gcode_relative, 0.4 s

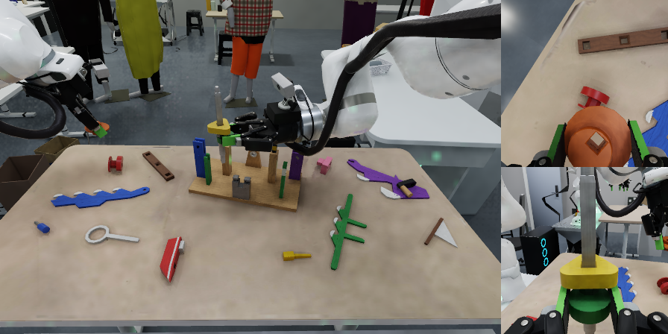R 467 45 232, -27 96 0, 96 27 3, 40. L 613 408 162, 26 -27 -93, -78 -62 -4, 60. Camera -75 5 557, 79 -3 -61, -2 -100 2

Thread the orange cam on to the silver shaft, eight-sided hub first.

T1 G91 G1 X0.0 Y0.0 Z0.0 A0.0 B0.0 C0.0 S0.3
T2 G91 G1 X-29.3 Y-72.1 Z52.2 A-0.1 B1.5 C-15.6 S20.2
